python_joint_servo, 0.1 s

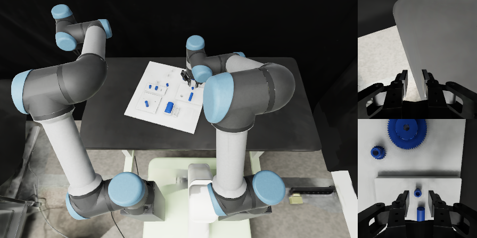R joints -170 -63 102 -129 -90 28, 564 -11 66, 0 0 -100, -30 -95 0, 28. L joints -167 -51 70 -109 -90 31, 690 553 135, 1 1 -100, -30 -95 -1, 21. Camera -144 47 1025, 46 2 -89, -1 -100 -2
right.servo_j([-2.959, -1.105, 1.781, -2.249, -1.573, 0.491])
right.gripper.move(0.028)
left.servo_j([-2.906, -0.883, 1.219, -1.911, -1.567, 0.544])
left.gripper.move(0.021)

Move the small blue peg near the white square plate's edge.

right.servo_j([-2.957, -1.102, 1.783, -2.255, -1.573, 0.494])
